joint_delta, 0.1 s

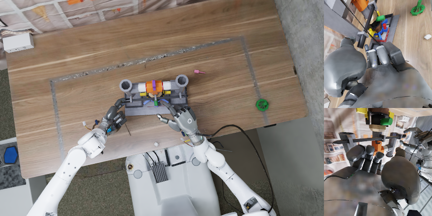R joints -71 -24 -24 -104 -61 10 -43, 478 -19 211, 71 65 -26, -58 35 -73, 61, tips -58 -124 241, -56 -200 240, -11 -127 172, 11 -127 167, 23 -134 139. L joints 23 70 48 -119 -139 16 52, 549 137 176, 48 -87 -7, -11 2 -99, 32, tips -73 143 220, -72 186 221, -32 148 127, -13 151 125, 2 166 111. Camera 290 20 1384, 16 -3 -99, -21 -98 0

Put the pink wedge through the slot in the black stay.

R500500500500500500500499t500500500i500499500 L501504499499499501500502t500500500i500499500r500500500
